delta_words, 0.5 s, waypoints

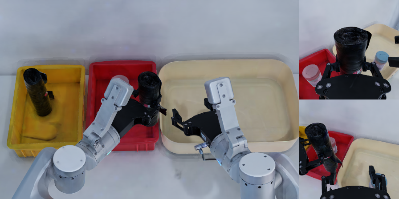R 93 831 502, -35 43 83, 93 2 38, 69. L -4 836 541, 58 21 79, 81 0 -59, 39. Camera 1039, 0 84 54, 100 0 0

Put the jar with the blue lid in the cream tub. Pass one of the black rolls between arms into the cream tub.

R left 45 up 48 near 9 tipaway 4 ccw 9 tipleft 1 open 1 L right 0 tipaway 0 close 39
